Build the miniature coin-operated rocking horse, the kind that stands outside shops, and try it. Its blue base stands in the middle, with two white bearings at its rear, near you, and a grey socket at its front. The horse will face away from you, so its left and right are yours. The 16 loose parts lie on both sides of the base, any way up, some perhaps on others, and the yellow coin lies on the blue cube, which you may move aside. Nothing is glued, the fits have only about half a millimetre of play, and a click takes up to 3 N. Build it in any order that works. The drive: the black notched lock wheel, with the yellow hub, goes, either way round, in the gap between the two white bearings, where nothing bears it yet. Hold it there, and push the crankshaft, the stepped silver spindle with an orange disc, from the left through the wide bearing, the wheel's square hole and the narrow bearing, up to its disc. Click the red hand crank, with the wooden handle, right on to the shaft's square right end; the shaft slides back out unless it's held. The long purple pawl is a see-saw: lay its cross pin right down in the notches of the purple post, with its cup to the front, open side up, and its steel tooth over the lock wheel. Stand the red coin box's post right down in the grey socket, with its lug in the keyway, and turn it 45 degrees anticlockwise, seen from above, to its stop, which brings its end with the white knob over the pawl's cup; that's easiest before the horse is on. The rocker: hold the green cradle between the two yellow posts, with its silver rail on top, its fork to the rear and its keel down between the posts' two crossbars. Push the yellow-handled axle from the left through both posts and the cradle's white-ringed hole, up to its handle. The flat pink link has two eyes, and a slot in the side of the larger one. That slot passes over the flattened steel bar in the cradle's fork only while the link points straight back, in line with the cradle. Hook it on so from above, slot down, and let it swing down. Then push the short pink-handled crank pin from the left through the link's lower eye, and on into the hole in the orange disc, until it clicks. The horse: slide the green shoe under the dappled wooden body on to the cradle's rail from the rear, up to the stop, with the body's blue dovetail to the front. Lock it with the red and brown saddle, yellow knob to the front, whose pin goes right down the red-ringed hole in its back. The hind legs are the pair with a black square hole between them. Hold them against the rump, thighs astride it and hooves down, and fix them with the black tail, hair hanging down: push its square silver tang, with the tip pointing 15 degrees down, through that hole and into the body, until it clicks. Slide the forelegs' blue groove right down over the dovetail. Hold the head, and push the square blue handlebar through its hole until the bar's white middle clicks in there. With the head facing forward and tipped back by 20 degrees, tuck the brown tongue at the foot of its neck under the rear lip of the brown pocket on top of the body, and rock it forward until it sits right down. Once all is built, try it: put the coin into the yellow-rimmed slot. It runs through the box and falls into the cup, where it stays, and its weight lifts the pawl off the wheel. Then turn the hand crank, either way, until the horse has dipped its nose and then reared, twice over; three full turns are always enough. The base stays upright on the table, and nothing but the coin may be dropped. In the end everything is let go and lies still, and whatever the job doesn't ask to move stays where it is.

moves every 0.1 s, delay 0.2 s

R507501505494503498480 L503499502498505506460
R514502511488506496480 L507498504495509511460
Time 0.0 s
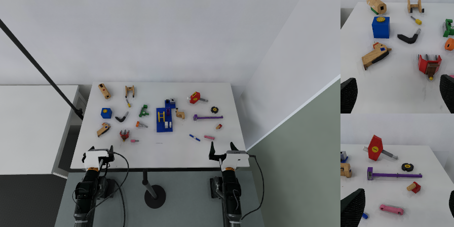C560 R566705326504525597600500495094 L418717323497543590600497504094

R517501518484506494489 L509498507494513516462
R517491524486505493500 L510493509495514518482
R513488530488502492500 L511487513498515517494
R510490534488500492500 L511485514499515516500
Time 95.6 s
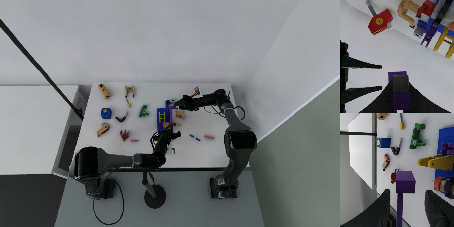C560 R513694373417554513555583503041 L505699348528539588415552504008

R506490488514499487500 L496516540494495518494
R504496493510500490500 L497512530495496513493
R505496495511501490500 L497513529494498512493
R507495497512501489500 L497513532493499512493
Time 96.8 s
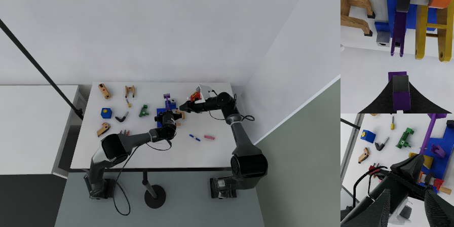C560 R519682361433569528574559532041 L501714378499558581401512491008

R504501509507503496500 L504503508498503499493
R504502510507503496500 L505501506499503498493
R503503511505503497500 L506498504499502497493
R502504512505503497500 L506498502500502497494
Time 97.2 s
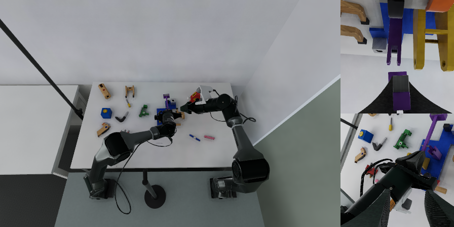C560 R520680360435570531576555535041 L500717381498560580401508491008

R502505513504503498500 L506499501500502496494
R502505513504503498500 L506501500500502496494
R502505513503503498500 L506500500500502496493
R502505514504503498500 L505497500501502496494
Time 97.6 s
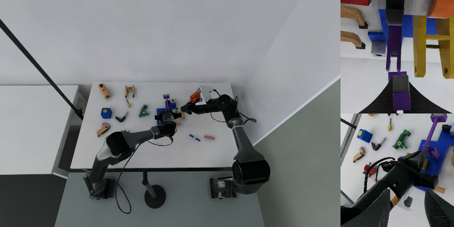C560 R520680360436570532576554535041 L500719381498561579401508491008

R501504512503503499500 L504495500501502496493
R501504509 L504494500500502497494
R500504505 L504494499500502497493
R500503503 L504493499500502497494
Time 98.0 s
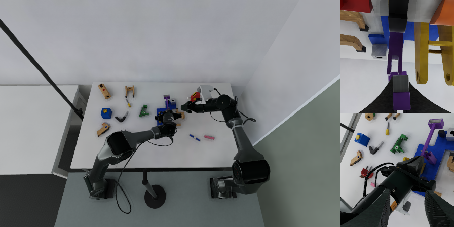C560 R520680362438570535578552535041 L501720382498561579401509491008

L504494499500502497493
L502494499
L501494499
L500495500
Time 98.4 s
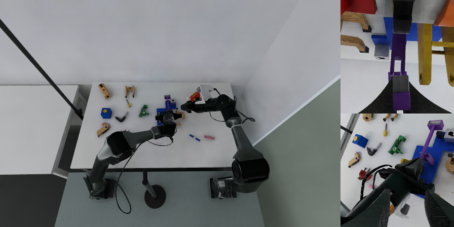C560 R520681363438570536578552535041 L502720381500561579401510493008

L500497500
hold
hold
hold
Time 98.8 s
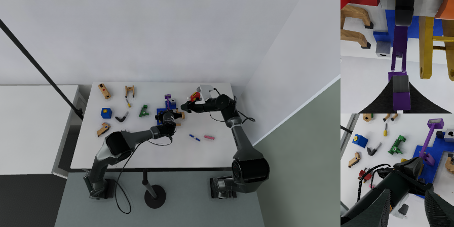C560 R520681363438570536578552535041 L502719381501561579401511493008

L501502499
L502504499
L503506499
L503508498
L503510498
L503512498
L503511499
L502510499
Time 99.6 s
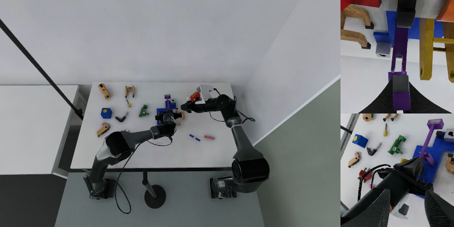C560 R520681363438570536578552535041 L502719381501561579401512492008

L502508499
L502507499
L502507499
L502507499
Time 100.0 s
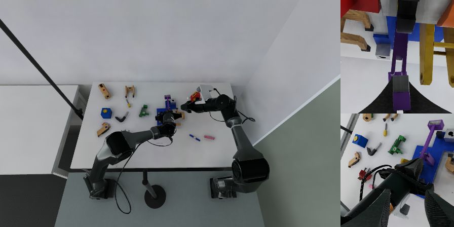C560 R520681363438570536578552535041 L502720381501561579401512492008

L502506499
L502503499
L502501499
hold
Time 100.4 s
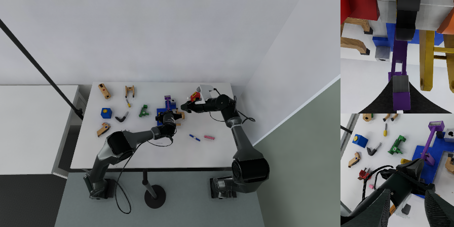C560 R520681363438570536578552535041 L502722381501561579401511492008

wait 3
L498499501
L497500501
L496500501
L495500501
L495499501
L496498501
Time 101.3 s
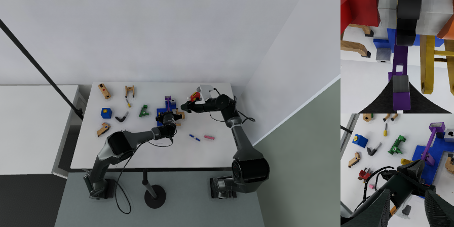C560 R520681363438570536578552535041 L502723381501561579401511493008

L497498501
L496498501500499500494
L497499500500499503493
L498501500500500505493
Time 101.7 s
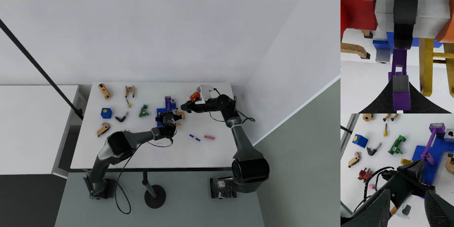C560 R520681363438570536578552535041 L502723381501561579401510494008

L498501500500500505493
L497501500500499504494
L497501500
L497501500
L497501500
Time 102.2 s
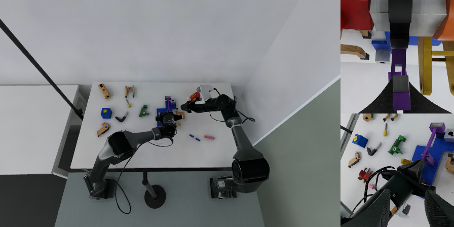C560 R520681363438570536578552535041 L502723381500561580400507495008

L497501500
L497501500
L497501500
L497501500
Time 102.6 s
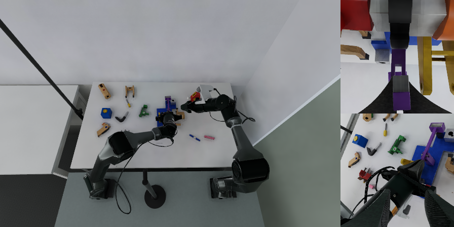C560 R520681363438570536578552535041 L502723381499561580400506495008

L497500500
L497500501
L498500500
hold
hold
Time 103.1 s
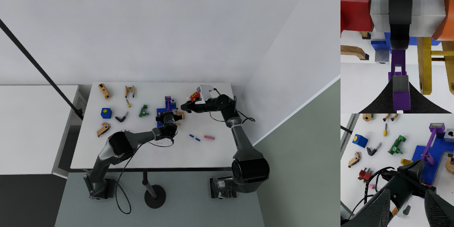C560 R520681363438570536578552535041 L502723381499561579400506494008

L500503500500500501493
L501505500500500503494
L501507501500500504493
L501509501499500505494
L501508500499500503494
L501505500
hold
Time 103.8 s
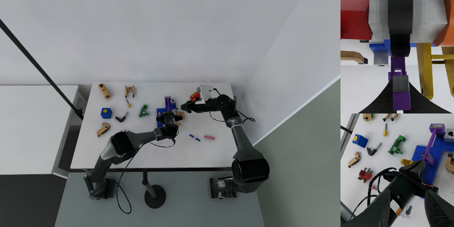C560 R520681363438570536578552535041 L502725381496561579400501494008

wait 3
L501501500
L502501500
L502501500
hold
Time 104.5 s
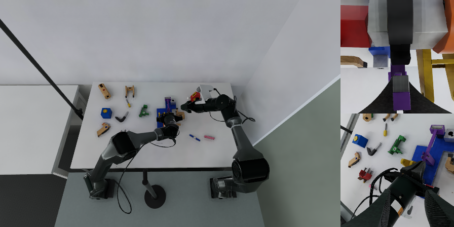C560 R520681363438570536578552535041 L502726381495561579400501494008

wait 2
L501499500500501500514
L501500500500501500508
L501500500499501500505
hold
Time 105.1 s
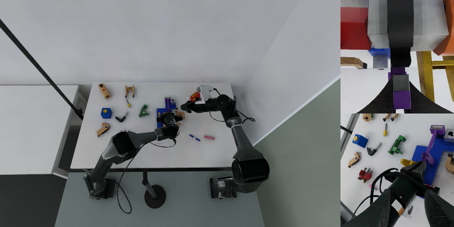C560 R520681363438570536578552535041 L502726381495561579400501493017

hold
L502499500
L502499500
L502499500
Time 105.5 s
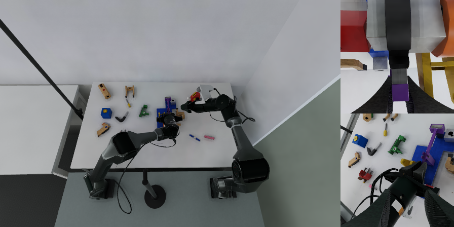C560 R520681363438570536578552535041 L502726381495562579400500494016

L502499500
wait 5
R500507505501495493500 L500494491
R501514510502491487500 L500488482
R501521514503488482500 L499483475
R502525514503486480500 L499481471
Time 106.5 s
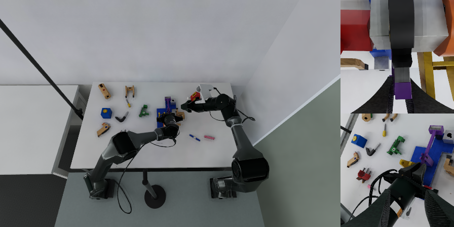C560 R521682365441572535580547538041 L502725380496562578400501495016

R502524515503486480500 L497480469499498500500
R503523516503486480500 L495479468498497500500
R504522517503486479500 L486480473494495494500
R505522517504486479500 L479482478490493489500
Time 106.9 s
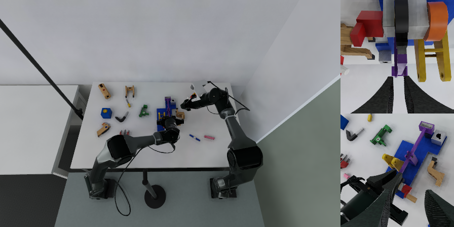C560 R521690371452582530581529551041 L503718370497562578400502494016

R506521517504486479500 L475484482488492484500
R507520517504486478500 L476487486487492482500
R507518518504486478500 L479489487488492481500
R508517519505486478500 L482490487488493480500
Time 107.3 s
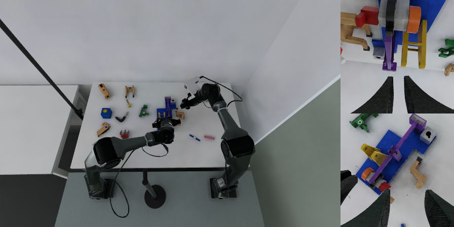C560 R522698378466590526576511564041 L496710364500571571403517484016

R509516520505487478500 L484491485489494479500
R509514520506487477500 L487490484490494478500
R510512521506487477500 L489490483490494478500
R510511521506487476500 L491490483491494477500
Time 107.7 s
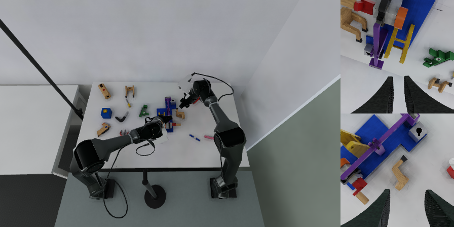C560 R523705385481595525566493575041 L488704360509577563410533471016

R511509522506487476500 L492491483491494476500
R511507522507487476500 L494491483492494475500
R511505523507487476500 L495491483493494475500
R511503523507488475500 L496491484493493474500
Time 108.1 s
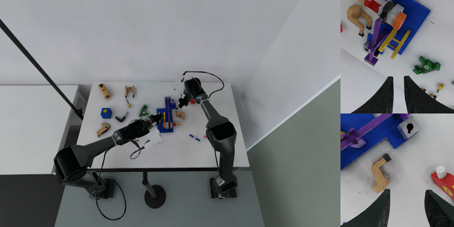C560 R524712392498596527551478583041 L481699354521580557423549459016

R511501524508488475500 L497491484494493474500
R512499523508489475500 L498492485495492474500
R511493517507492481500 L504495491497495480500
R512492514507494483500 L505496495497495481500
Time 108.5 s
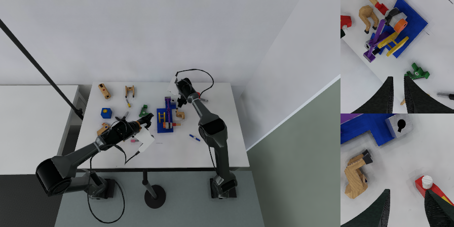C560 R524719399514594532534466588041 L475694347533577554440562449016

R513490513507495485500 L505497497498495482500
R513490513507495486500 L505497498498494482500
R512488513507496487500 L507496500499495484500
R510484511507497490500 L510497503499496487500
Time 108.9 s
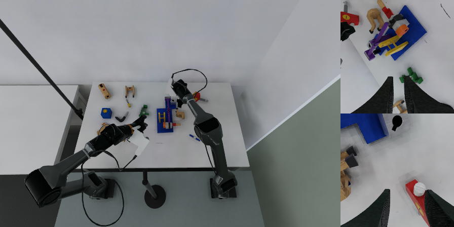C560 R525723402522592534524461589041 L471693343540574554451567445016

R510481509507498492500 L510498504499496488500
R511481507506498494500 L509498504499496487500
R512481508506499494500 L507497503499495486500
R513482508506499494500 L507496504500495486500
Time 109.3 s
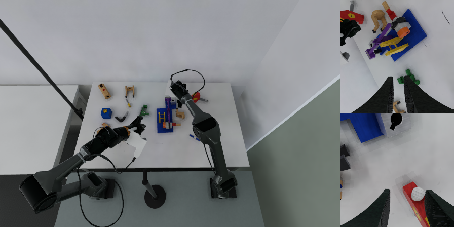C560 R526725404524591534522460589041 L470692342543572555458570442016

R514483508506499494500 L508497505500495486500
R514481508506499494500 L510498507500496489500
R513480507506499494500 L511498509500497491500
R513480506506500494500 L512499510500497492500
